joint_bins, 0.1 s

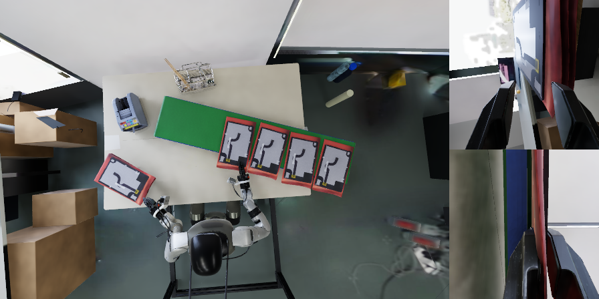R joints 4 -39 25 -16 -54 22 -13, 316 -173 92, 99 12 -1, 1 0 100, 7. L joints 30 25 -8 -52 93 64 -37, 170 333 128, 65 71 -27, -19 -19 -96, 34. Camera 338 -84 1199, 6 -1 -100, -8 -100 0

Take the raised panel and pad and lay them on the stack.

125 129 136 119 122 127 136 0 146 135 112 129 112 113 172 124
